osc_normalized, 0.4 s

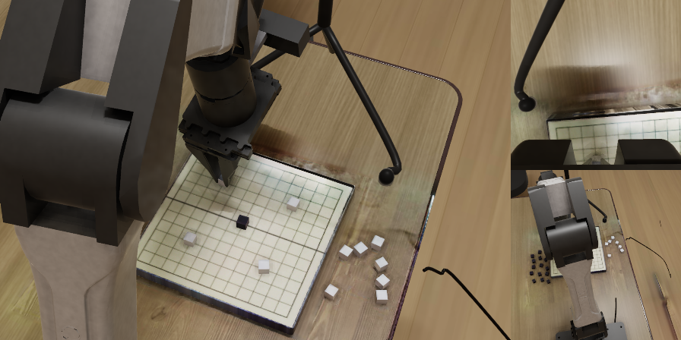R 350 47 31, 23 -3 -97, -11 -99 0, 8. Camera -99 -167 697, 56 22 -80, 36 -93 0

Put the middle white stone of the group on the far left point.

[0.000, 0.000, 0.027, 0.000, 0.000, -0.014, 0.28]
